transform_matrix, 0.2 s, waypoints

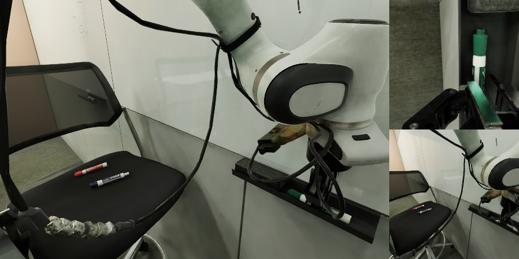R 608 -384 2, 20 -4 -98, 96 -20 21, 23. Camera 168 -373 310, 75 54 -37, 58 -81 -1
matrix: 0.209 0.957 0.200 0.608 0.978 -0.204 -0.045 -0.384 -0.002 0.205 -0.979 0.002; gripper: 0.023

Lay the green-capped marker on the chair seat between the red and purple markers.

matrix: 0.209 0.957 0.201 0.608 0.978 -0.204 -0.045 -0.385 -0.002 0.206 -0.979 -0.002; gripper: 0.022
